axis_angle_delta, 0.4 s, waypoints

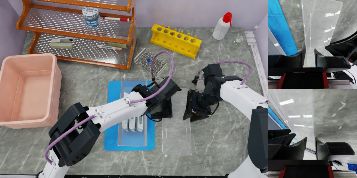R 276 -199 19, 0 38 -93, -7 -92 -38, 31. L 279 -104 21, 24 -34 -91, -4 -94 34, 34. Camera 14 -5 845, 42 3 -91, 2 -100 -3

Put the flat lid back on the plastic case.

right position: 0.6 2.3 1.7; rotation: 0.74 0.56 0.37 1.8; gripper: 3.2
left position: -0.1 -1.6 2.0; rotation: -0.78 -0.18 -0.60 0.7
